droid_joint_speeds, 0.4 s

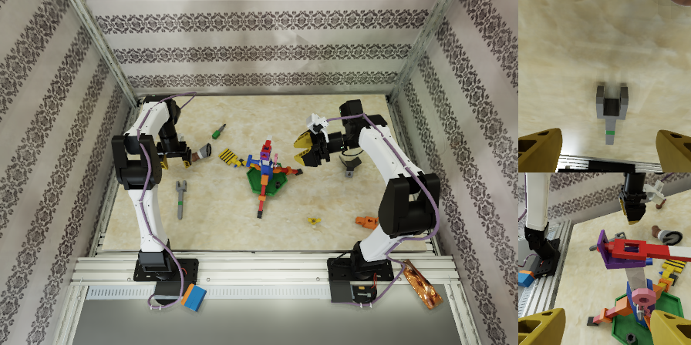R joints 7 93 76 -58 -69 -55, 297 -113 250, -3 94 -34, 95 -8 -31, 57. L joints 3 126 106 -89 0 -5, 346 308 91, -33 1 -94, 8 -100 -4, 64. Camera -173 -11 966, 49 2 -87, 0 -100 -2

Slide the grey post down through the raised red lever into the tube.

[0.00, 0.00, 0.00, 0.00, 0.00, 0.00, 0.39, 0.00, 0.02, 0.01, -0.02, 0.00, 0.01, 0.30]
